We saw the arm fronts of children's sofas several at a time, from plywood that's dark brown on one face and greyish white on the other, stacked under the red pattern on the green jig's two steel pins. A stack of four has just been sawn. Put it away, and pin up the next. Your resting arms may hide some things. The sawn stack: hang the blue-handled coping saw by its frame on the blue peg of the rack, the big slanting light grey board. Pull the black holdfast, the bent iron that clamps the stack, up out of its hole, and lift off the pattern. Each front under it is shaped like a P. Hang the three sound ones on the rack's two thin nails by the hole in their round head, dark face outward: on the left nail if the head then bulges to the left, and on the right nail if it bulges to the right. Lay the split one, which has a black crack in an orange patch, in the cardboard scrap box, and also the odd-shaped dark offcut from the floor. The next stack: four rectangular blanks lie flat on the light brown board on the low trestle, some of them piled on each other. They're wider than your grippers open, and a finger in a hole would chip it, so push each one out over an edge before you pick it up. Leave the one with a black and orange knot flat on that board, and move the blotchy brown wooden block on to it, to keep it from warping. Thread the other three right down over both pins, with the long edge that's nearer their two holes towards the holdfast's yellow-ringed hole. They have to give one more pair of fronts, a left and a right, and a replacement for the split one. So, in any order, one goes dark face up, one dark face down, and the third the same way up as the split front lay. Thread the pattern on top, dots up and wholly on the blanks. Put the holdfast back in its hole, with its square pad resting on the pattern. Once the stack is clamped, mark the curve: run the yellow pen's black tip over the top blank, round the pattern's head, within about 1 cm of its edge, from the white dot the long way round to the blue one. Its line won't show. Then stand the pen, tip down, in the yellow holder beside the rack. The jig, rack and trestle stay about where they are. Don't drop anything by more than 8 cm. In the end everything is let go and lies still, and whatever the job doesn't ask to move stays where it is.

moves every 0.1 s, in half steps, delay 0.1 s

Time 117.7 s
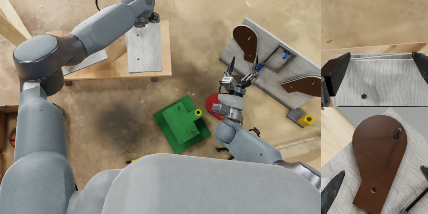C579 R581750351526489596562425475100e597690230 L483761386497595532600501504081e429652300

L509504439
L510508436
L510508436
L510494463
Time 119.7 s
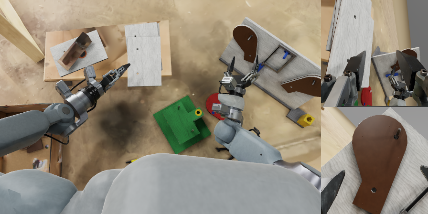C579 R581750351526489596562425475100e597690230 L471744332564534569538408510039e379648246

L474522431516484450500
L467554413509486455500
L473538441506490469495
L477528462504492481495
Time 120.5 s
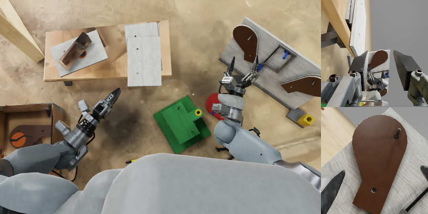C579 R581750351526489596562425475100e597690230 L465747317562501578501400500034e388665238

L502502498
L504502498
L502502498
hold
hold
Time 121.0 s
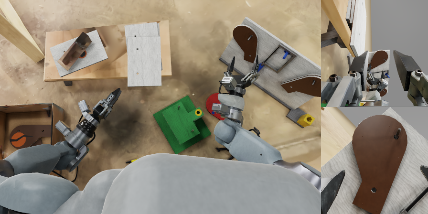C579 R581750351526489596562425475100e597690230 L465748317562501578501400501034e389666237

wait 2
L507520507
L512540515
L515548522
L511550527
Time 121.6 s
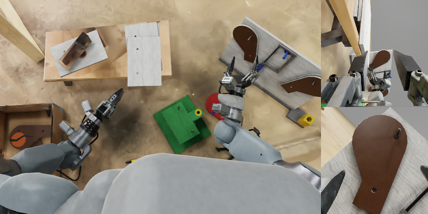C579 R581750351526489596562425475100e597690230 L468754319562501578500400501034e393671238

L513534527
L514520529e526524499
L516508528e518516498
L514500531
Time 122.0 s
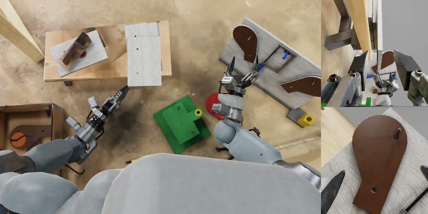C579 R581750351526489596562425475100e597690230 L471759324562501578501400501034e399676239

L517498526
L520496530
L512496519
L503496510
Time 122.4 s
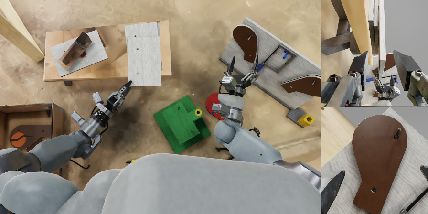C579 R581750351526489596562425475100e597690230 L475760328562501578501400501034e401678240

L498498504500498500465
L498498502500498500465
L498496502502500500477
L498500500500500500492
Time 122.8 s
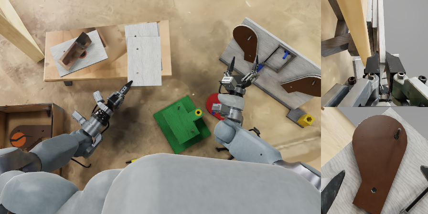C579 R581750351526489596562425475100e598690230 L475759329562501579501400501008e401678241

L498502500500500500492
L500502500500500500492
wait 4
R499488488499492508500 L500476500
R497478478498486518500 L500450500
R502460464495478529490 L511436495508512503492
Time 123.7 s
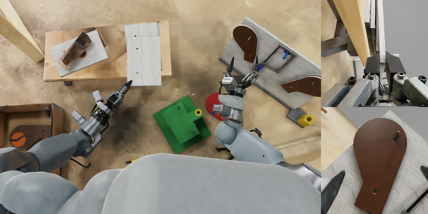C579 R581748349522491597567429479100e604686227 L474756329562503579502400502008e398675241

R493446455493470539490 L529436490517526506492
R491428441492464549482 L537444488528538515492
R486418431493458557487 L541448485532546518492
R485412427493454559482 L541452487535550520492
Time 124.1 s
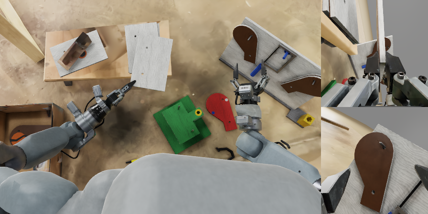C579 R580734336493502600592462507079e626668215 L483745323583498555511403480008e393668247

R487414427491454559487 L539452487535550520492e491474541
R482418420484452554479e561394434 L539450489535550520492e493474539
R478422414480448549485e524424384 L539448489535550520492
R475424406473442540485e536394427 L539444491536550518492
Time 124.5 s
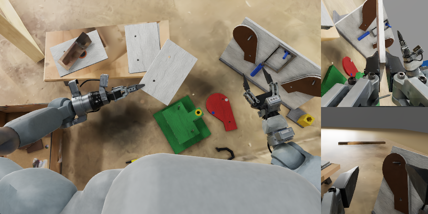C579 R575722321460506592592499540057e640646207 L490738318598505520514413452008e392662257

R471420395466432532492e552358480 L544444485534550518492
R461428390458424517490e554338518 L546446482534552518492
R448442389454422504493e542352533 L546444484534552518492
R452456403457430495491e524392531 L546446484534552518492
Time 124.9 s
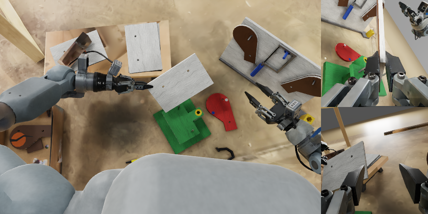C579 R569712302425521562566523572046e645629204 L497731314598518490506427431008e392655267

R458468420463440492494 L548444480534552518492
R469476439471454493493 L550444480534552518492
R476480454477462495500 L550444478532554518492
R482486468485472496500 L548446478530550517492e531474557
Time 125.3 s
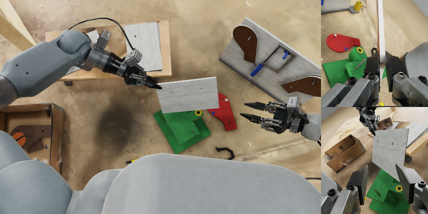C579 R562708287410536523537540584038e647619207 L505724310584539461488445417008e395648278

R488488485492482499500 L542452481528546515492e533474552
R495494493494492499500 L533462486519532508492
L525470489515522504492
L507490489506512503492
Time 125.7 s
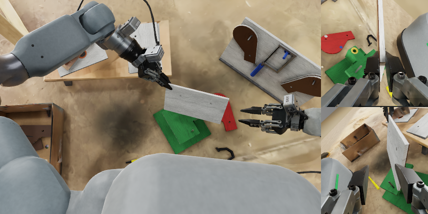C579 R560706285408537515531543585038e647621207 L510718308569553451472457414008e401644287

L507490493500506500492
L502496496
L502496498
L502496496
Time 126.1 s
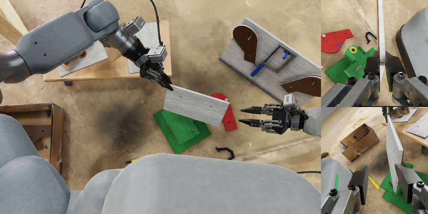C579 R560706285408537515531543585038e647621207 L511717308568554449470457415008e401643288

L502494496
L502496496
hold
hold
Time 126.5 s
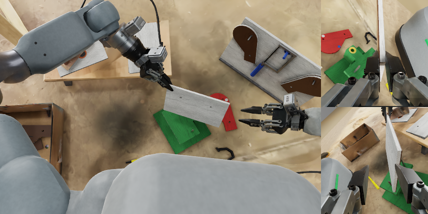C579 R560706285408538515531543585038e647623207 L511717307567553449470457415008e401643288

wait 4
R494512515
R489524527
R484530534500502504500
R484532536
R479526523
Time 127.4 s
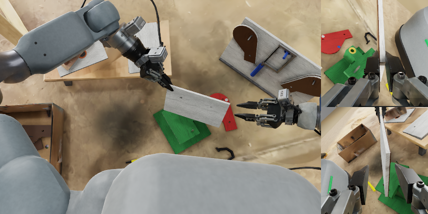C579 R558712291408537515532543584038e645632208 L511717307567553449470457415008e401643288

R475516513
R473514507
R470514504
R470512502
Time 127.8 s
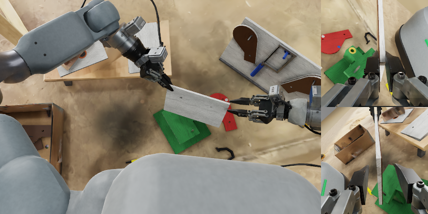C579 R553715294408537516532543584038e643639209 L511717307567553449470457415008e401643288

R470510500
R480506500
R490504497
R496502498500500500462
